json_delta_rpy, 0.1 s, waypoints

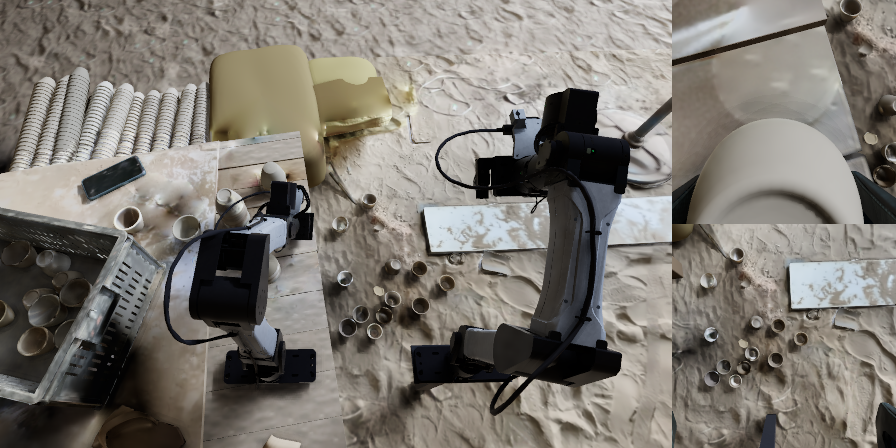R 274 -253 307, 47 0 -88, 0 -100 0, 98. L 354 171 8, 50 -5 -86, -10 -99 -1, 70. Camera -115 50 892, 47 1 -88, -1 -100 -2

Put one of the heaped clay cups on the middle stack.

{"left": {"rotation": {"roll": -0.2, "pitch": -0.3, "yaw": -0.5}, "grip": 0.65}}
